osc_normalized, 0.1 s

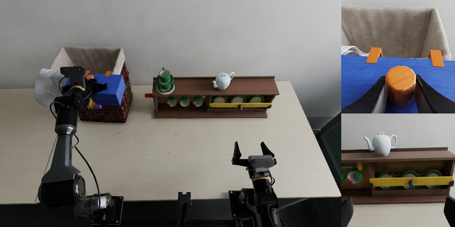R 180 -305 231, 100 -4 -8, -4 -100 -4, 100. L 418 322 393, 89 1 -46, 1 -100 0, 28. Camera -158 4 998, 55 0 -83, -3 -100 -3

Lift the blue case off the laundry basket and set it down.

[0.000, 0.000, 0.000, 0.000, 0.000, 0.000, -1.00, 0.000, 0.004, 0.034, -0.001, 0.014, 0.001, 1.00]
